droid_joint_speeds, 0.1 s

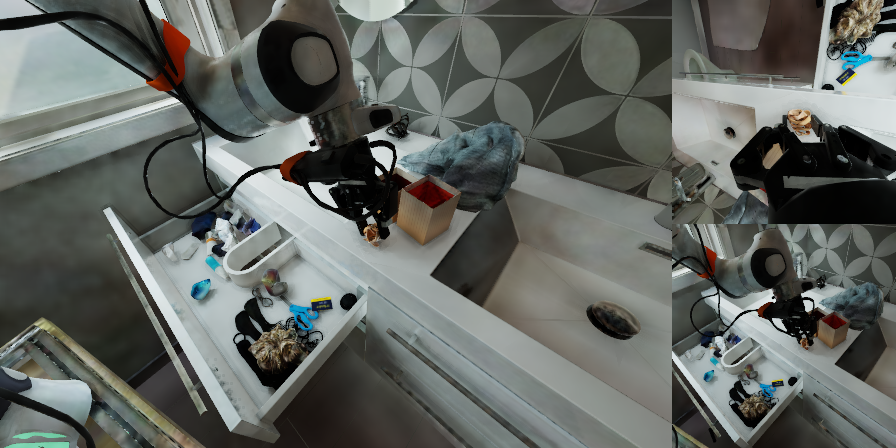R joints -33 18 3 -118 -35 135 10, 484 -362 31, -14 -39 -91, 22 88 -41, 42. Camera 183 -460 365, 61 36 -70, 45 -89 -7

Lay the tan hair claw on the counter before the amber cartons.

[0.00, -0.01, 0.00, -0.01, 0.00, 0.01, 0.00, 0.98]
